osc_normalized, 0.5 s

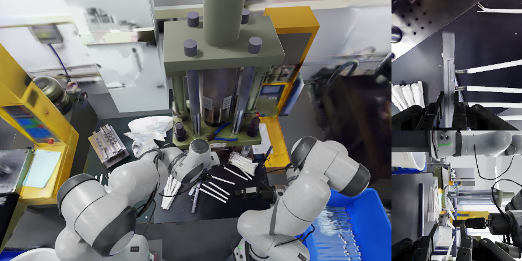R 241 -225 186, 8 100 0, 1 0 100, 36. L 326 -44 199, 1 2 -100, -54 -84 -2, 17. Camera -101 -28 1327, 53 -1 -85, -6 -100 -2

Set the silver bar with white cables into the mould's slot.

[0.012, 0.230, -0.004, 0.014, -0.014, -0.011, 0.19, -0.002, 0.000, -0.003, 0.000, 0.000, 0.000, 1.00]
